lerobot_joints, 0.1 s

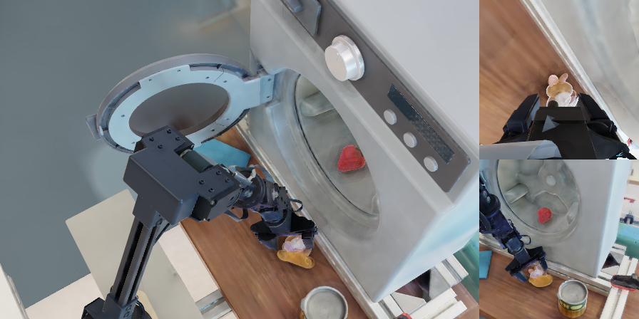R joints 16 28 37 -45 19 4, 296 42 45, 25 -21 -94, 77 -55 33, 47. Camera 56 -206 936, 24 41 -88, 86 -51 0
{"j1.pos": 16.2, "j2.pos": 27.7, "j3.pos": 37.1, "j4.pos": -44.9, "j5.pos": 19.1, "j6.pos": 3.8, "grip.pos": 98}

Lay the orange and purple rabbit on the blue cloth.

{"j1.pos": 15.4, "j2.pos": 29.1, "j3.pos": 37.2, "j4.pos": -49.6, "j5.pos": 17.6, "j6.pos": 9.7, "grip.pos": 100}
